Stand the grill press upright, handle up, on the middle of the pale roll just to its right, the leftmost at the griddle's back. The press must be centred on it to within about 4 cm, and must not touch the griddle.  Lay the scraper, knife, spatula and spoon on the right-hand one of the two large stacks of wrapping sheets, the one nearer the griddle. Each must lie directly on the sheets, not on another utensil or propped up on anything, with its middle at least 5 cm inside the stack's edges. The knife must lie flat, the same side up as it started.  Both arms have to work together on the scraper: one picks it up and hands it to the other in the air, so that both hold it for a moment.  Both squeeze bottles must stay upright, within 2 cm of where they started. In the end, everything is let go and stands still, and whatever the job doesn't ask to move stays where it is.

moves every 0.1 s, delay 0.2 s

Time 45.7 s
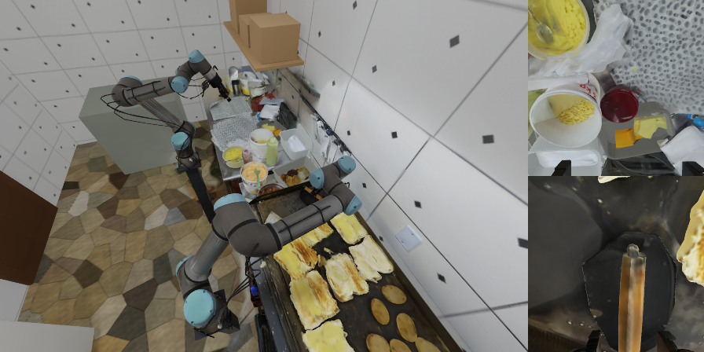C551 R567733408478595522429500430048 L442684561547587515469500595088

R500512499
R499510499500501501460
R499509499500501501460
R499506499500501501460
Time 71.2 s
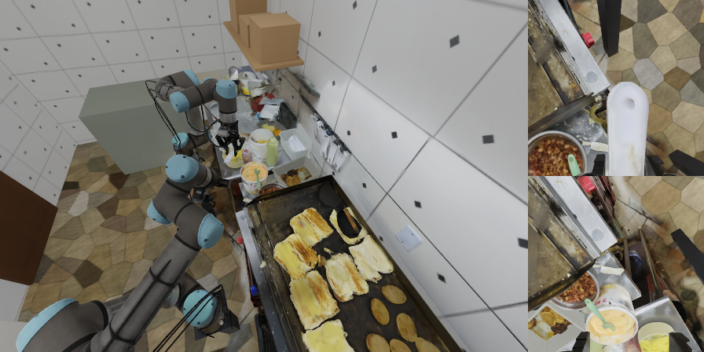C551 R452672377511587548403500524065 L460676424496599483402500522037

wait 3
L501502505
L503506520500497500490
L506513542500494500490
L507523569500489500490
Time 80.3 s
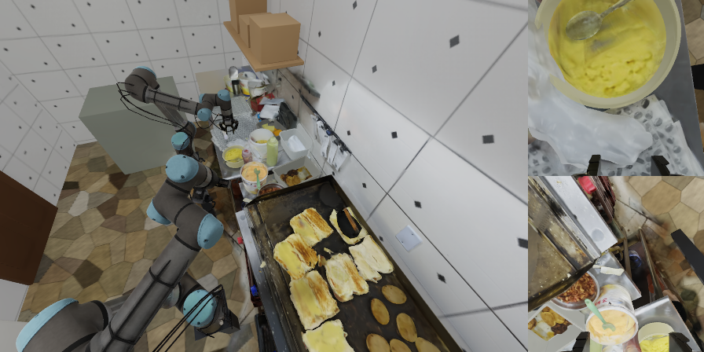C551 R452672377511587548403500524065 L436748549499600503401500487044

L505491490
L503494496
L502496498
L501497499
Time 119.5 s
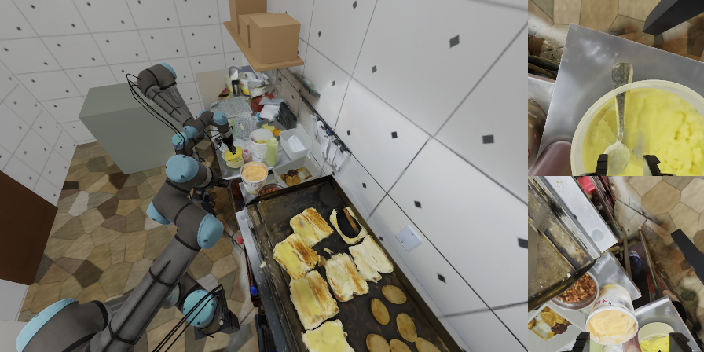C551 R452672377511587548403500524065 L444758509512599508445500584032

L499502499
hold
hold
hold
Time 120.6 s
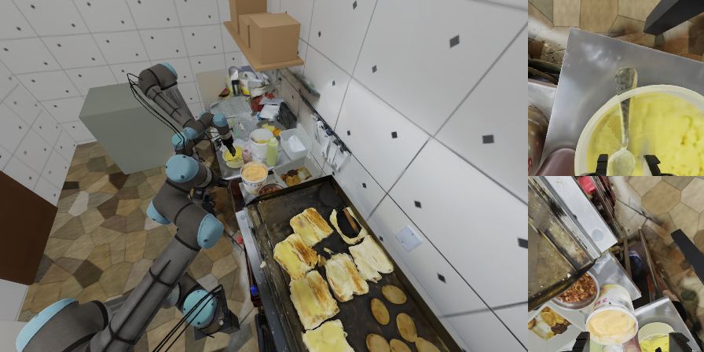C551 R452672377511587548403500524065 L443760507512599507447500585031

L497515499
L496517498497499498500
L496518498497500498500
L496515498497500499500
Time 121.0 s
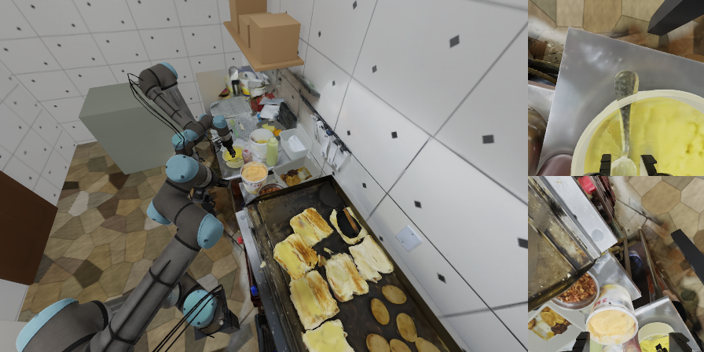C551 R452672377511587548403500524065 L443764507513599505447502584027

L496516497497500498500
L496518497497500498500
L497515498497500498500
L497517498
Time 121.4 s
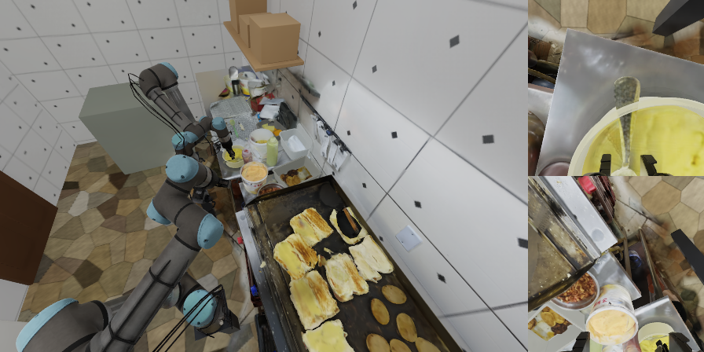C551 R452672377511587548403500524065 L442768507515599503447505584027

L497518498
L498515498
L498517499
L499519499
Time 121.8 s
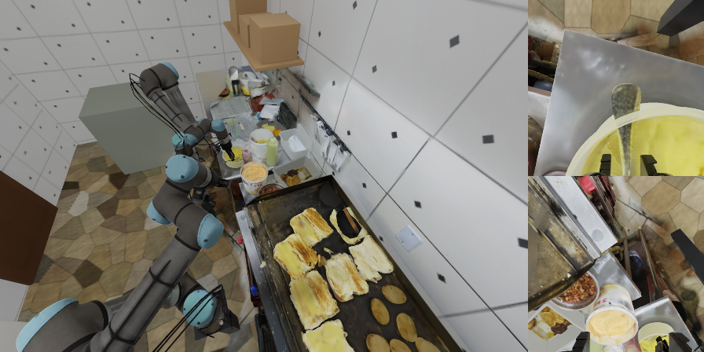C551 R452672377511587548403500524065 L441772507516599501447507584027

L500516499
L500514499
L500512499
L500509499
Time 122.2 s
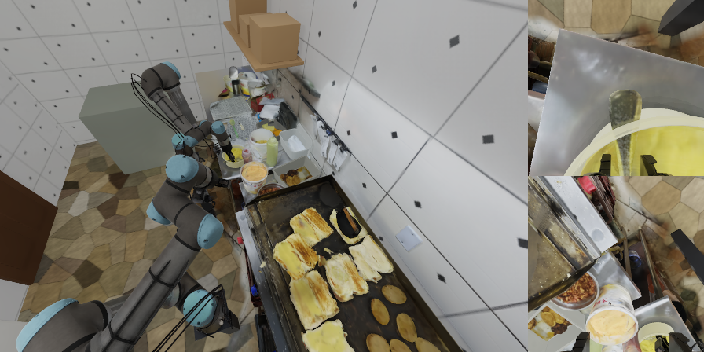C551 R452672377511587548403500524065 L441776506516599501447508584027

L500507499
L500504499499500500473
L500503499499500500473
L500501499499500500473
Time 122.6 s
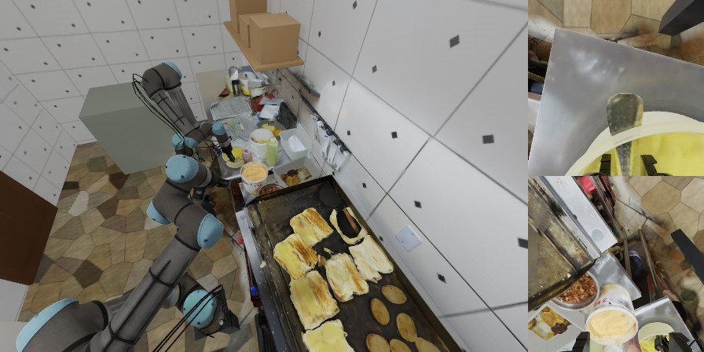C551 R452672377511587548403500524065 L441779506516599501447508584027

hold
L500500500499500500484
L500500500500500500489
L500500500500500500489
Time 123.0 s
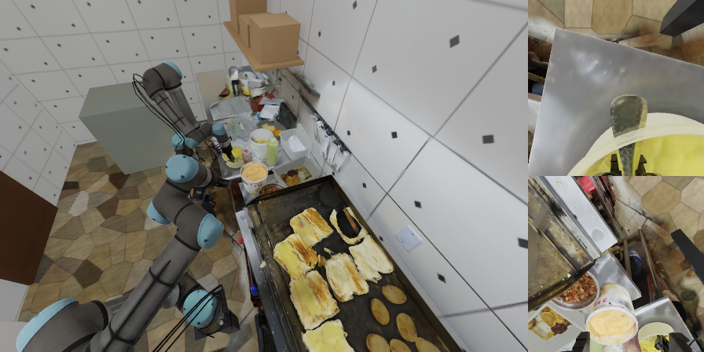C551 R452672377511587548403500524065 L441779506516599500447508584012

L500500500500500500489
L499485500501500498490
L499469500502500496490
L499452505505498493490
L500439509507497490490
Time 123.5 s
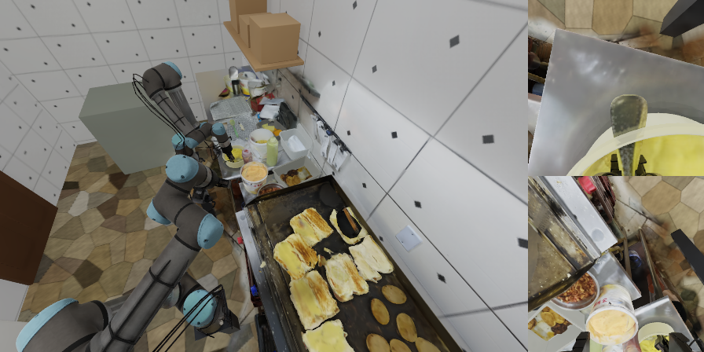C551 R452672377511587548403500524065 L440779506516599500447508584012

L500437524507493491490
L500438537507490491490
L501442551506487494490
L502445562505484495490
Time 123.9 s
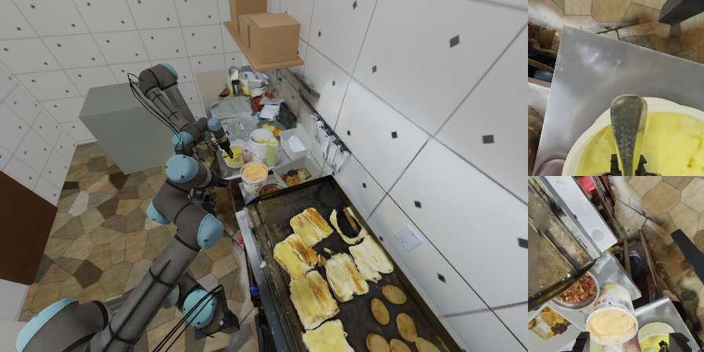C551 R452672377511587548403500524065 L440766509522597506445508583012

L502449566504483497490
L502452567504483498490
L502461556503486498490
L502469545502489499490
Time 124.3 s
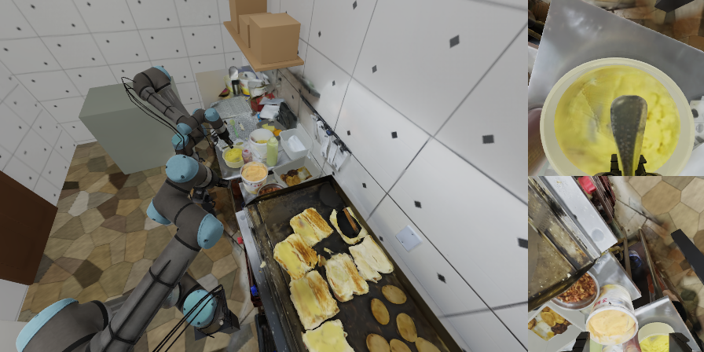C551 R452672377511587548403500524065 L441753522525596513436507576012

L501479530501493499490
L501486518501496499490
L501492510
L501495505
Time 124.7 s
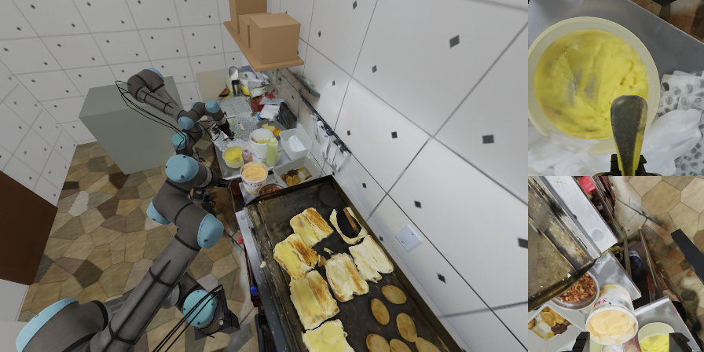C551 R452672377511587548403500524065 L441746534524595517428506570012

L501497502
L501497501
L501498501
L500498500
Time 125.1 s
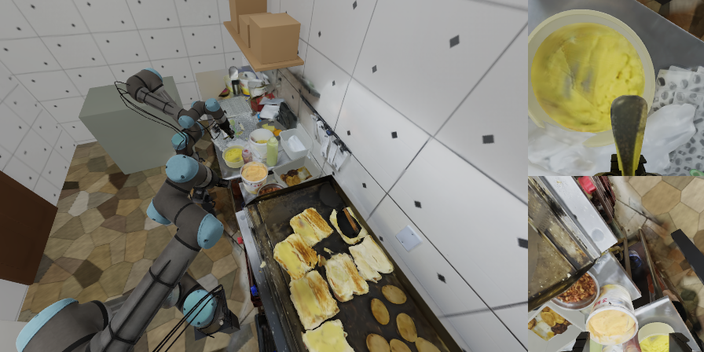C551 R452672377511587548403500524065 L441745535524595518428506569012

hold
hold
hold
hold
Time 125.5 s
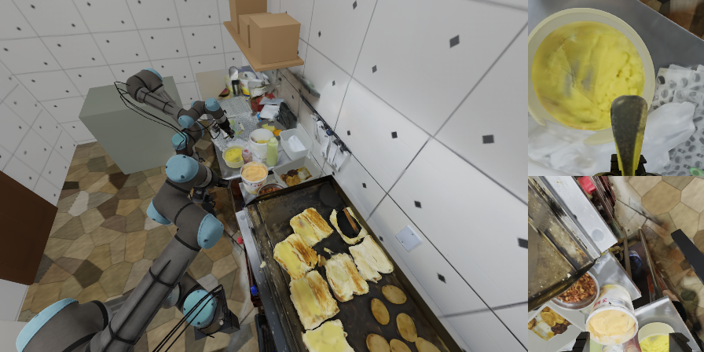C551 R452672377511587548403500524065 L441744536525595518428506569012

hold
L503500502500498500490
L511500511501494500490
L522499524502487499490
L535500542503479498490
L547504562504471498490
L555510584505464497490
L559520606506459497490
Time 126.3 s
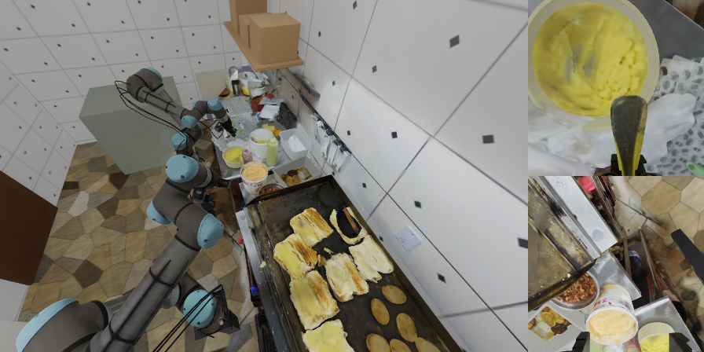C551 R452672377511587548403500524065 L446744540524595521422506562012

L545519589505467498490
L541528605506465498490
L533538619506463498490
L524533598505470498490
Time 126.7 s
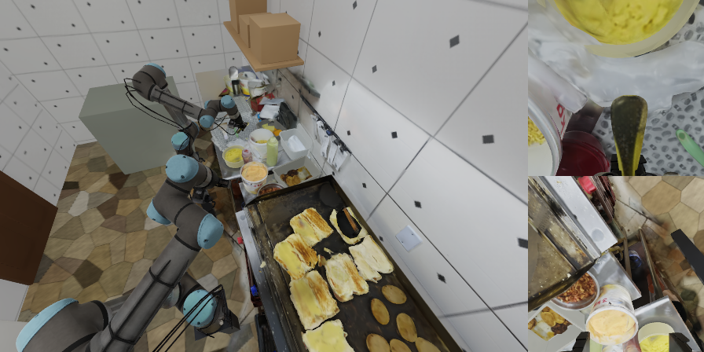C551 R452672377511587548403500524065 L459747561518593532407505536012

L516543613506467498490
L506552622506466499490
L501543599505473499490
L492550604505472499490
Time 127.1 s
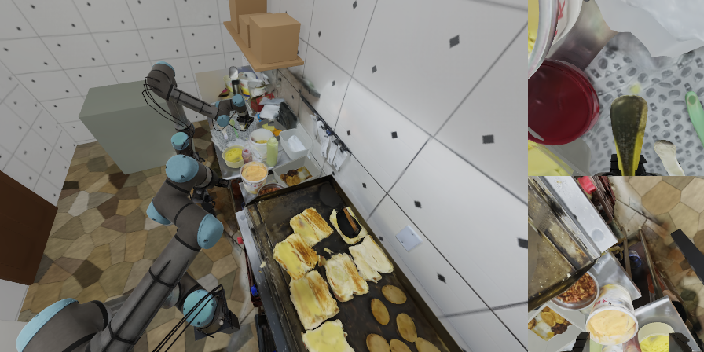C551 R452672377511587548403500524065 L466755586509591540401506510012

L484551601505474499490
L480551594505476500490
L480543577504480500490
L485530553503486500490
